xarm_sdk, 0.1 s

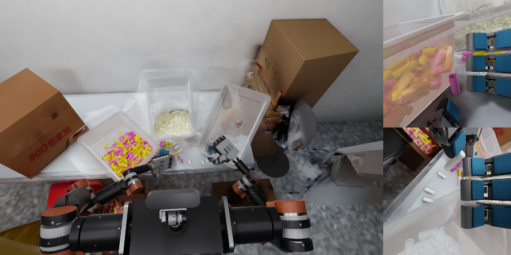R 439 -185 180, 3 45 -89, -99 -10 -8, 3, tips -98 -73 131, -84 -89 119, -55 -96 104, -29 -110 99. L 490 159 31, 71 53 -45, 61 -79 4, 25, tips -102 69 133, -93 106 130, -66 119 127, -38 131 119. Camera -103 -37 1370, 53 -4 -84, -5 -100 1
right.set_servo_cartesian([438.7, -184.7, 179.8, -174.8, 26.2, -82.2])
right.set_gripper_position(15)
right.move_thumb(-98.4, -72.8, 130.5)
right.move_index(-84.5, -88.7, 118.6)
right.move_middle(-54.6, -95.7, 104.4)
right.move_ring(-29.4, -110.2, 98.8)
left.set_servo_cartesian([490.1, 159.5, 30.9, 175.3, -62.9, 42.0])
left.set_gripper_position(146)
left.move_thumb(-101.5, 68.9, 133.4)
left.move_index(-93.4, 106.1, 130.0)
left.move_middle(-65.8, 119.0, 126.5)
left.move_ring(-37.9, 130.7, 118.8)

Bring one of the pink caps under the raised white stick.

right.set_servo_cartesian([438.7, -184.9, 179.8, -174.8, 26.2, -82.2])
right.set_gripper_position(11)
right.move_thumb(-98.9, -72.4, 130.8)
right.move_index(-84.7, -89.1, 119.0)
right.move_middle(-54.5, -95.7, 104.3)
right.move_ring(-29.4, -110.0, 98.6)
left.set_servo_cartesian([493.2, 159.8, 30.8, 175.1, -62.9, 42.1])
left.set_gripper_position(130)
left.move_thumb(-101.3, 70.2, 132.5)
left.move_index(-90.5, 101.5, 126.8)
left.move_middle(-63.0, 114.2, 122.9)
left.move_ring(-35.9, 126.7, 115.3)
